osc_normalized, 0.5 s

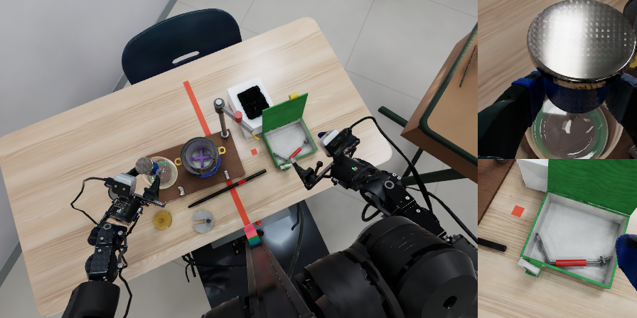R 206 -216 190, 75 24 -62, 31 -95 0, 92. L 337 182 122, 67 -64 -38, -69 -73 0, 41. Camera 144 1 770, 18 -8 -98, -41 -91 0

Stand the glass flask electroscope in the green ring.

[0.000, 0.000, 0.000, 0.000, 0.000, 0.000, -1.00, 0.006, 0.007, 0.002, -0.005, -0.005, 0.000, -0.49]
